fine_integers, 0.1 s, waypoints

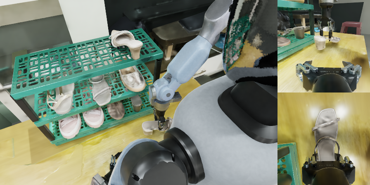R 303 -40 71, -1 0 -100, -98 19 1, 55. L 207 164 71, 39 -85 -35, -91 -41 0, 99. Camera -70 266 887, 59 -29 -75, -44 -90 0
30314,-3954,7070,19966,-24157,-96,5525,20702,16446,7138,18297,-11790,12658,9920

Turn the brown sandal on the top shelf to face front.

30576,-4040,7068,10110,-29678,36,1444,20712,16467,7135,18300,-11781,12668,9960
